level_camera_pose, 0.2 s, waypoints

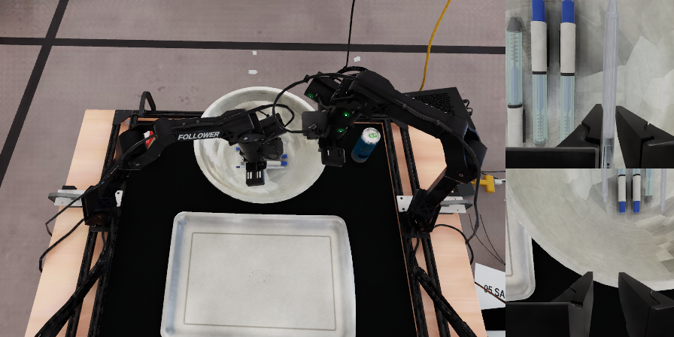R 177 812 448, -22 98 -1, 3 2 100, 18. L 21 963 460, 22 97 -1, 0 -1 -100, 8. Camera 1024, 0 90 43, 100 0 0
R544703362478598499503502600018 L505741365522597499500499400008

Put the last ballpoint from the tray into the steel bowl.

R544703362478598499503502600017 L506746368522597499500499400000
